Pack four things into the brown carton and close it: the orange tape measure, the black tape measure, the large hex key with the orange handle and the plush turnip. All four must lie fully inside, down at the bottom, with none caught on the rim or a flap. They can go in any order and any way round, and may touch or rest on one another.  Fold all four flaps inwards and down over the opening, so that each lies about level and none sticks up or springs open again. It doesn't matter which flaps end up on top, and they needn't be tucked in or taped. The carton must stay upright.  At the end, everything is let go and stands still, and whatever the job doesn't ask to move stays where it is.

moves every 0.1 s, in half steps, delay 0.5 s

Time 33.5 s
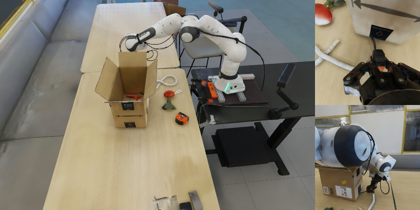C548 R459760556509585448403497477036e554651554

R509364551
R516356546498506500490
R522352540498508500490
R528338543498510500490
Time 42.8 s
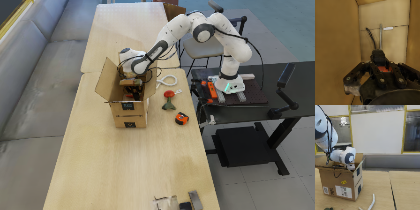C548 R466754500515597483402517509036e561633522

R507516495
R507516495
R507520495
R507516495498500504518
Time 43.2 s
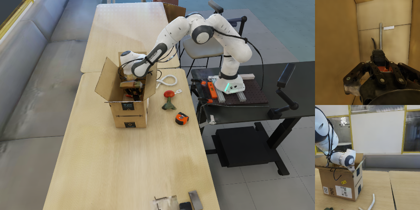C548 R466759500514597482402516510036e560635522

R507512495498500504518
R505506494498500504518
R502504496497500506512
R502504496
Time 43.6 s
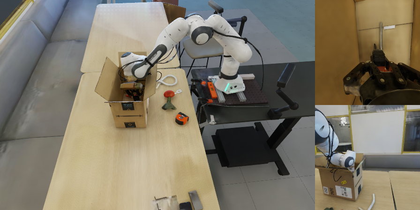C548 R466761500514597482402516510036e559637522

R506504499
R510502499
R510498499
R508494501
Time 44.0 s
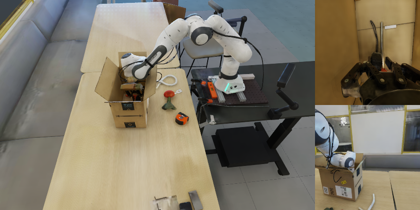C548 R466762499514597482402516511052e559637522

R504492502
R502492504
R502496504
hold
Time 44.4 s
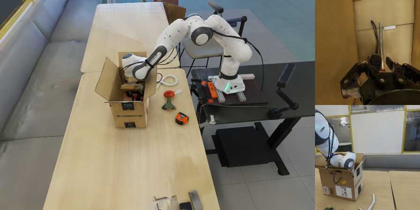C548 R466764499512597481402514510054e559637522

hold
hold
hold
hold
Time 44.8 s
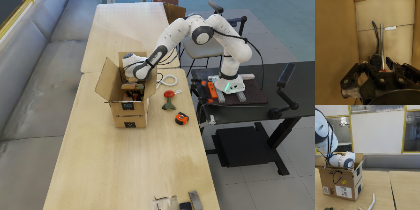C548 R467763498512597481402514510054e560636522

hold
R490454501
R484404501
R482360502
